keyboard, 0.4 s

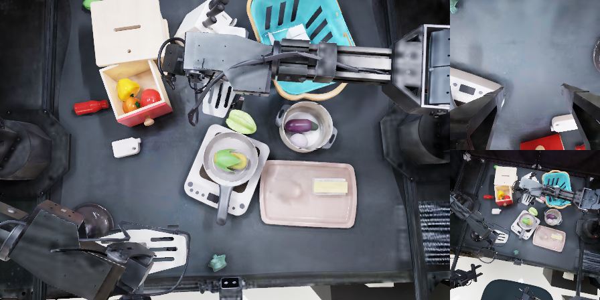R 36 562 207, 32 93 19, -24 27 -93, 56. L -138 568 -90, 0 100 1, -100 0 -4, 59. Camera 699, 0 99 13, 100 0 0

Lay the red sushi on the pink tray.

R> d2 r1 w11 i1 l1
